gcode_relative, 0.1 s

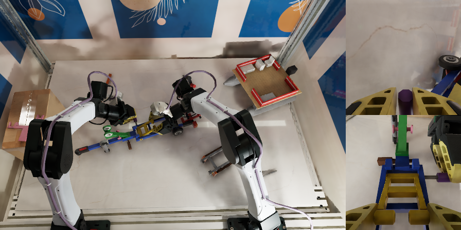R 376 56 67, -29 85 -43, 95 31 -1, 47. L 429 142 41, 20 -68 -71, 21 -67 71, 14. Camera -37 -10 905, 48 -1 -88, -2 -100 0

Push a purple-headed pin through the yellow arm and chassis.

T1 G91 G1 X-0.7 Y0.1 Z0.0 A0.0 B0.1 C0.1 S2.6
T2 G91 G1 X-3.8 Y-0.9 Z0.2 A0.0 B-0.1 C0.0 S0.0
